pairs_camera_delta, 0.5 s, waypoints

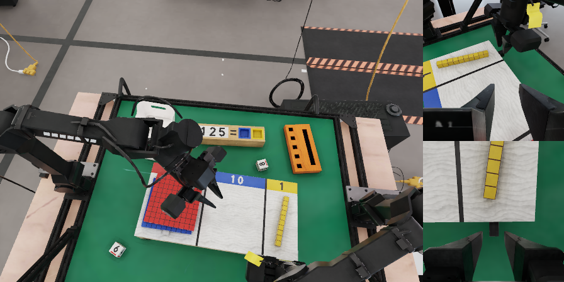R 175 330 652, 0 29 96, 99 15 -4, 29. L 8 138 582, 65 70 29, -59 71 -39, 23. Camera 824, 2 -45 -89

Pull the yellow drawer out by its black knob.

R: position x=+0 y=+9 z=+25 rotation rx=-0.3 ry=+0.7 rz=-2.0 grip=+1 | L: rotation rx=+0.0 ry=+0.1 rz=+0.0 grip=+1
